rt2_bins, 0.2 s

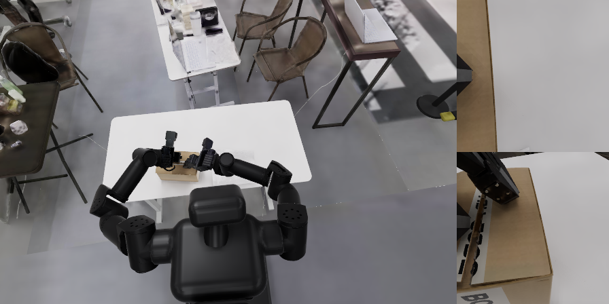R 451 175 123, 22 67 -71, -21 -67 -71, 0. L 509 218 123, 46 -10 -88, -20 -98 0, 0. Camera -102 -39 1286, 47 -1 -88, -7 -100 -2

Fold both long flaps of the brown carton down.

0 119 131 136 127 128 127 255 139 129 136 123 131 129 255
